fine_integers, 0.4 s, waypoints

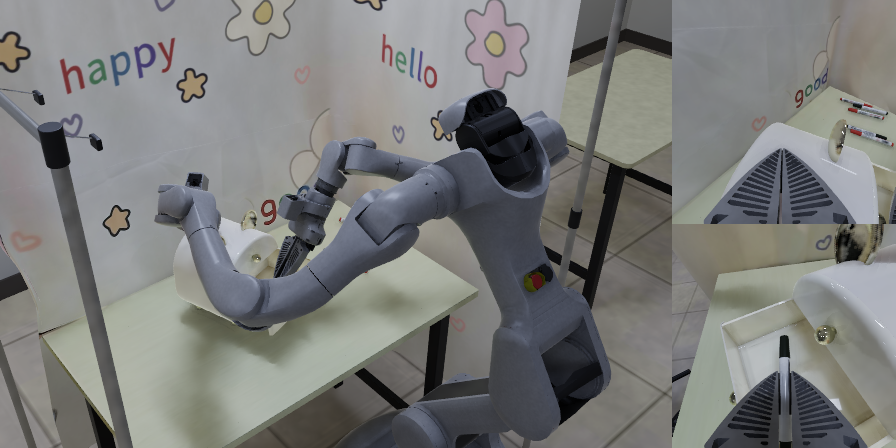R 448 162 145, 0 59 -81, 99 -9 -7, 13. L 621 242 251, 52 -55 -66, -73 -69 0, 0. Camera -794 1015 1332, 63 -53 -56, -64 -77 0
44755,16221,14516,-19500,-17379,-5623,1261,62073,24172,25077,23849,-10293,10881,0

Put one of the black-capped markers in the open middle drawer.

45537,16513,12575,-19406,-17519,-4691,0,62072,24162,25090,23853,-10284,10876,0
